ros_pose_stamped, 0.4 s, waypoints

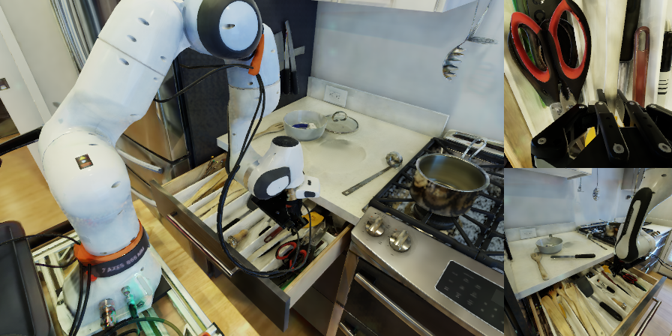R 473 -85 -97, 11 -6 -99, 10 99 -5, 18. Camera -50 -505 637, 52 62 -59, 75 -66 -2
pose: {position: {x: 0.4729, y: -0.0853, z: -0.0970}, orientation: {x: 0.048, y: 0.997, z: -0.028, w: 0.056}}
gripper: {position: 0.0178}

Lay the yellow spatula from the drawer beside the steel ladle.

pose: {position: {x: 0.4223, y: -0.0870, z: -0.0087}, orientation: {x: 0.036, y: 0.998, z: -0.021, w: -0.040}}
gripper: {position: 0.0000}
